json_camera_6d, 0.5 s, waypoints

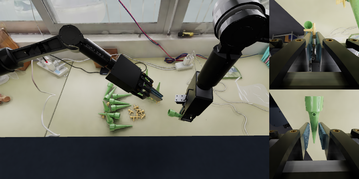R 195 104 470, 7 57 82, 31 -79 53, 18. L 90 28 451, 78 52 35, 28 -79 55, 5. Base. Head 0 56. Camera 543, 0 -57 -82
{"right": {"position": [0.195, 0.104, 0.470], "rotation": [-0.950, -0.213, 0.230, 0.305, -0.793, 0.528], "gripper": 0.018}, "left": {"position": [0.090, 0.028, 0.451], "rotation": [-0.556, 0.329, 0.764, 0.283, -0.789, 0.546], "gripper": 0.005}, "base": [0.000, 0.000, 0.000], "head": [0.000, 0.970]}

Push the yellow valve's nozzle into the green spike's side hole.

{"right": {"position": [0.194, 0.104, 0.471], "rotation": [-0.950, -0.213, 0.230, 0.305, -0.793, 0.528], "gripper": 0.005}, "left": {"position": [0.128, 0.050, 0.432], "rotation": [-0.183, 0.483, 0.856, 0.322, -0.793, 0.517], "gripper": 0.003}, "base": [0.000, 0.000, 0.001], "head": [0.000, 0.968]}
